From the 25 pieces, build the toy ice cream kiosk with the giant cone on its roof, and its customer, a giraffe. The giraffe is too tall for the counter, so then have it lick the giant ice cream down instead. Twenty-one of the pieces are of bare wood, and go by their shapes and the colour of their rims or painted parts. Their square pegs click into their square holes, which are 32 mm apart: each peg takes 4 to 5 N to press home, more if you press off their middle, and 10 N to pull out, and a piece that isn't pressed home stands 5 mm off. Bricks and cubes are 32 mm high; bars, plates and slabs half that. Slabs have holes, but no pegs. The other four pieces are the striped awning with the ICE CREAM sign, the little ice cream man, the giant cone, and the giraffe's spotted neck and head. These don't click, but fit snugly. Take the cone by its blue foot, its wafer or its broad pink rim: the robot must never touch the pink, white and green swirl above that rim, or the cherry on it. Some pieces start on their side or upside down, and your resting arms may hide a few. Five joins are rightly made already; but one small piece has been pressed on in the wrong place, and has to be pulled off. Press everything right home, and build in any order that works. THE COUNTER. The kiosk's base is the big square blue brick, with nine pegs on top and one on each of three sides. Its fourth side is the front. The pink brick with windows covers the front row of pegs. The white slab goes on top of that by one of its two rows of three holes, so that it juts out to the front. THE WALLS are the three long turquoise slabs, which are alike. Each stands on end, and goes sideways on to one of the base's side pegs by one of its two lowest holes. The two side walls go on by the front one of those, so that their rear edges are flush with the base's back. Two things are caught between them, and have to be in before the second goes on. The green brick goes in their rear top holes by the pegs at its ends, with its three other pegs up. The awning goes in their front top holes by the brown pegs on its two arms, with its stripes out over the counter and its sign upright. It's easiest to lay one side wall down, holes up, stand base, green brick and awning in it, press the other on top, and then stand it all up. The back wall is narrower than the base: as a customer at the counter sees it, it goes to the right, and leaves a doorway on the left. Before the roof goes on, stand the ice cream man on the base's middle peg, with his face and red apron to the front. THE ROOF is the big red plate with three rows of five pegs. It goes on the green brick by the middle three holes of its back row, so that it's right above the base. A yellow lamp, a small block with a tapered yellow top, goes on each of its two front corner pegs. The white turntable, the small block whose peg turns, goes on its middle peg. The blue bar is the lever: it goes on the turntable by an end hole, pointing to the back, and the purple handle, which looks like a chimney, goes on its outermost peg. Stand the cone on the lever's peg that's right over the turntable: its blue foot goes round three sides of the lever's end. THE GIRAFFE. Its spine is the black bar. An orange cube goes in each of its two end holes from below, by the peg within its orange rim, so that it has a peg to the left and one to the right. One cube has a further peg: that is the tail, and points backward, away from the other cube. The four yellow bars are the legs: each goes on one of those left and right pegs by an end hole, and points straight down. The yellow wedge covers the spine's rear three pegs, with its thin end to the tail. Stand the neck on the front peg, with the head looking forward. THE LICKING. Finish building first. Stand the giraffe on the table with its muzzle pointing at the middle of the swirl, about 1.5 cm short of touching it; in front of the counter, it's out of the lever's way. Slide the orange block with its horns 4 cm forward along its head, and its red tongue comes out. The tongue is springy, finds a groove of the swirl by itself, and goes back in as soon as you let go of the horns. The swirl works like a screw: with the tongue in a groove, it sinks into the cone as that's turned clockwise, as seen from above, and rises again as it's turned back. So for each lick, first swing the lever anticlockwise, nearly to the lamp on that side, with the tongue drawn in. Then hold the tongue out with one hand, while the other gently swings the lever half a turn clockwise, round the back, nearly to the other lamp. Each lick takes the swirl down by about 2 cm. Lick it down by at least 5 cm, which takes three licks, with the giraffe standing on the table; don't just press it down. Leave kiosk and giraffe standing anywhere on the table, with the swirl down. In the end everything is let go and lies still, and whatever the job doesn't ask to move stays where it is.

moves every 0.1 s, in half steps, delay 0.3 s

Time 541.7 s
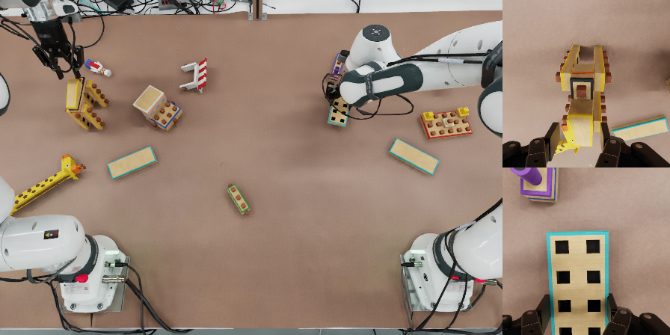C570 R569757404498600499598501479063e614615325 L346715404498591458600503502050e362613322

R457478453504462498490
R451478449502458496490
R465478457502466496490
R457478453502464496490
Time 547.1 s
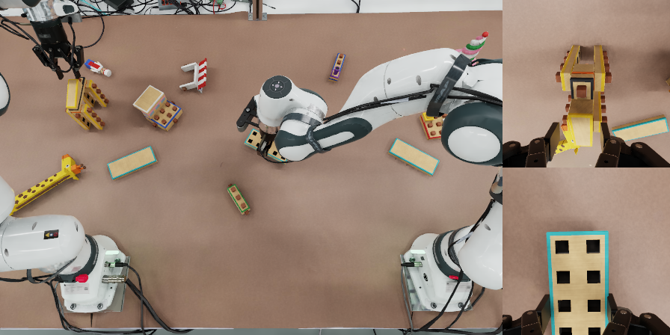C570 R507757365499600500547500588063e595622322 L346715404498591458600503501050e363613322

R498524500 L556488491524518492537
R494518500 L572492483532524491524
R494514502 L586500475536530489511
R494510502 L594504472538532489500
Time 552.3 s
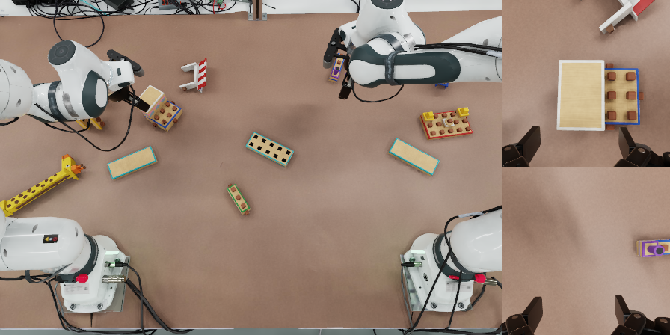C570 R572727405501600502536498593082e623604312 L395738395514597522585500447088e373598295

R564464519496492504500 L504506508
R568462521496492504500 L504506506
R556466515496492504500 L502506504
R550470513496492506500 L502506504
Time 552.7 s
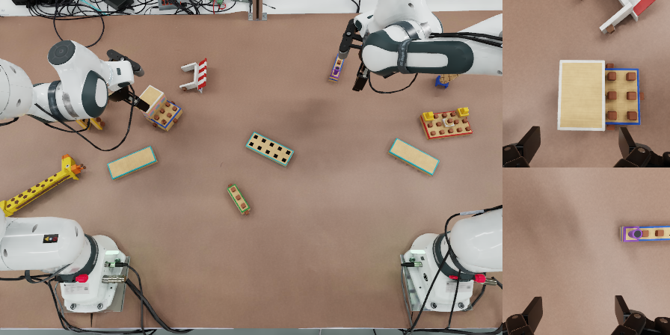C570 R582723411502600502534498594082e625603311 L395738395514597522585500448088e373598295

R542474507494492506500 L502504504
R538476505494492506500 L502504504
R532478503496494506500 L502504504
R526480500496494506500 L502504502
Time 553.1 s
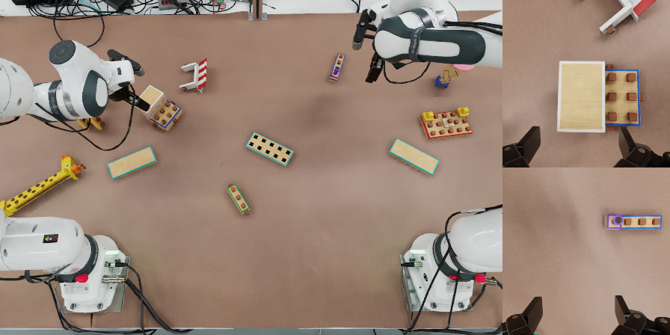C570 R591720416502600502532497595082e627603311 L395738395514597522585500448088e373598295

R520484496496494506500 L502504502
R516484494496494506500 L500504502
R514486494496494506500
R512488492494494506500
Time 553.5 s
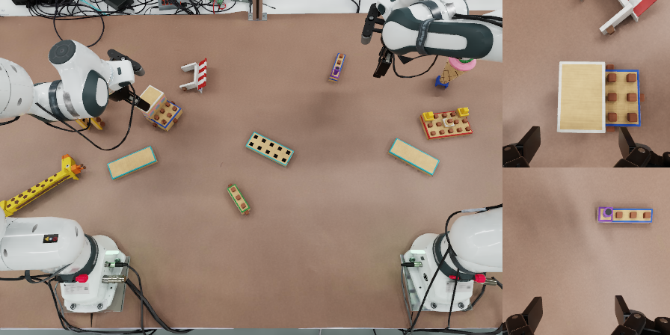C570 R596717418502600502531497595082e628603311 L395738395514597522585500448088e373598296

R512488492494494506500
R512488494496496506500
R508490494496496506500
R506492490496496506500
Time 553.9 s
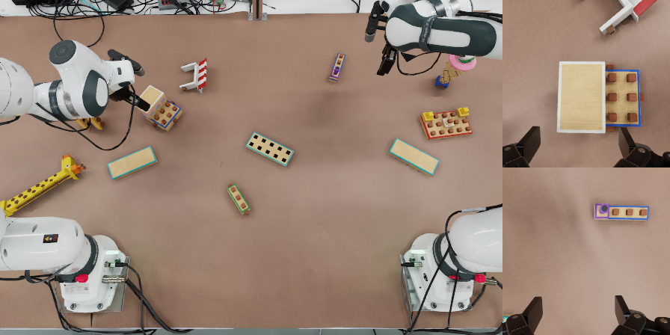C570 R598716419503600502531497595082e629603312 L395738396514597522585500448088e373598296

R502494488496494506500
R500496488496494506500
R500496488496494506500
R500496488496496506500
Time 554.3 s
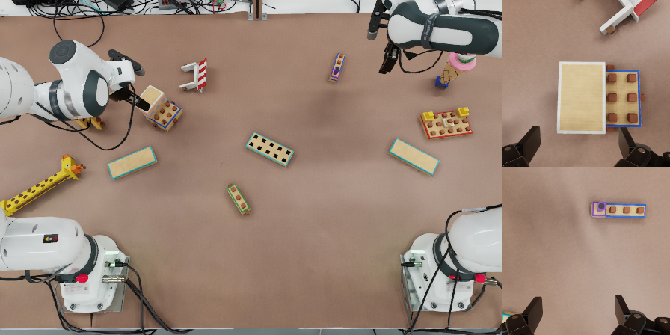C570 R599716420503600502531497595082e629603312 L395738396514597521585499447088e373599296

R500496488496496506500
R500496488496496506500
R500496488496496506500 L502510502
R500496488496496506500 L504522506
R502496488496496506500 L506532508
R502494490496498504500 L508538510
R500494492 L508536510
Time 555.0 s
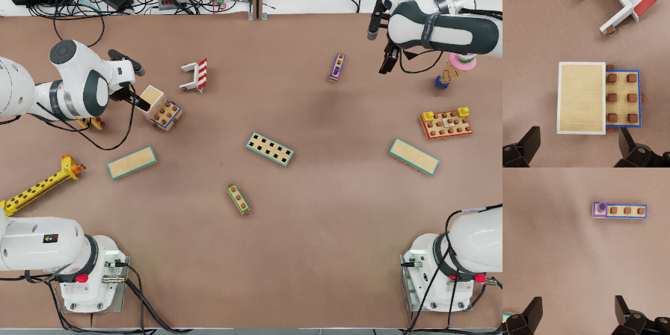C570 R599716419502600501530498595082e629603312 L395739396514597521585499448088e373599298

R496494494 L508530510
R496494494 L508524508
R494496494 L508520508
R494496494 L508518506
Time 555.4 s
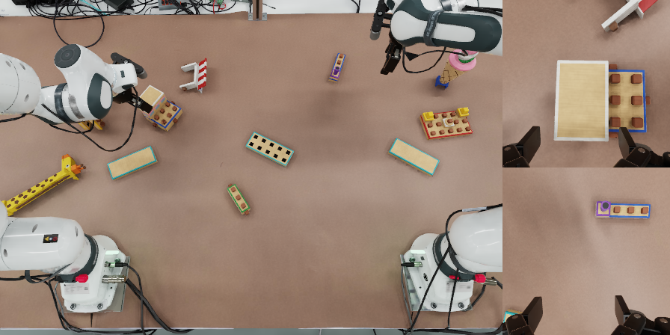C570 R599716419501600500529500596082e629603312 L395744397514597521586499448088e373601302

R494496494 L508516506
R496496494 L508512504
R496496494 L508508502
R496496496 L506504502
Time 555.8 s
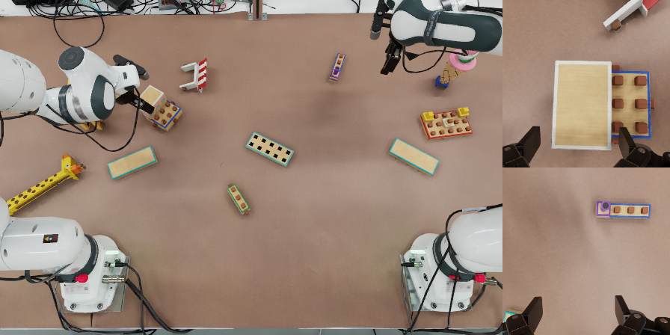C570 R599716419501600500529500596082e629603312 L396747398515597521586498448088e372602305

R498496496 L506502500
R498496496 L506500500
R498496496 L506500500
R498496496 L506500500
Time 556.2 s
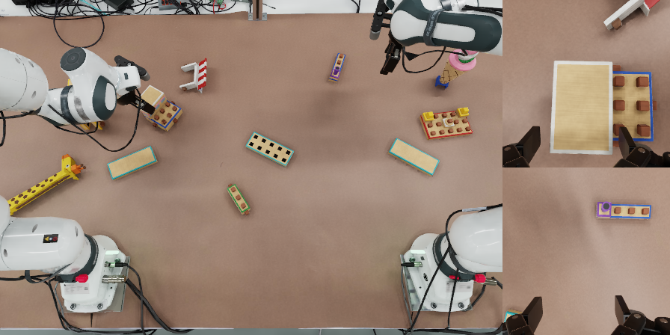C570 R599716419500600500529500596082e629603311 L396748398515597521586498448088e372603306

R498496496 L506500500
R498496496 L506500498
R500498496 L504502498
hold
L500502498502498502490
L500502498502498502490
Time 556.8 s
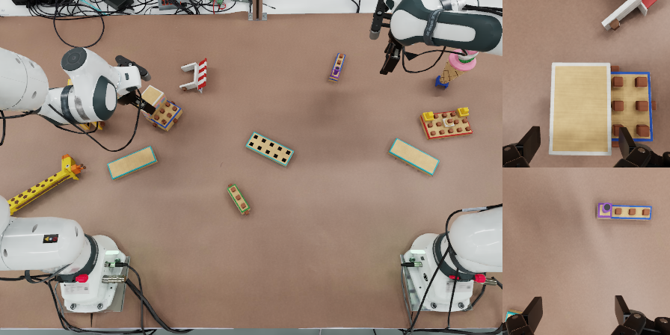C570 R599715418500600500529500596082e629603311 L397748398514597521585499447088e372603306

L500502498500496502491
L498502496
L496500496
L496500496
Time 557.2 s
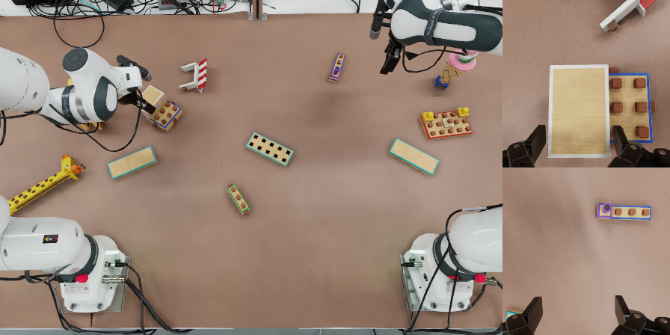C570 R599715418500600500529500596082e629603311 L397748399514597522584500446078e373603307

L496500496
L496500496
L496500496
L496500496
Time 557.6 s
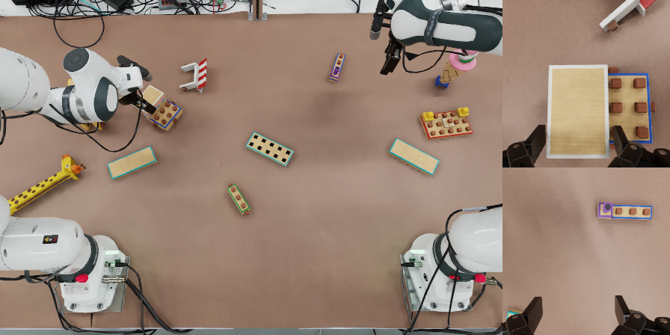C570 R599715418500600499529501596082e629603311 L397748399514597522584500446078e373603307

L498498496500498500460
L498498496500500500460
L498498496500500500460
L498498496500500500460
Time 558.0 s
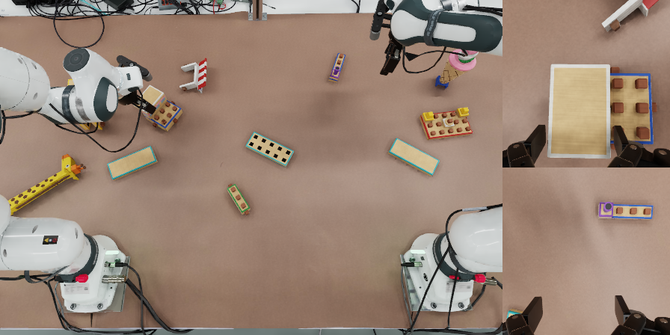C570 R599715418500600499529501596082e629603311 L397748399513597522585500448077e373603307

L498498496500500500460
L498498496500500500460
L498498496
L498498496
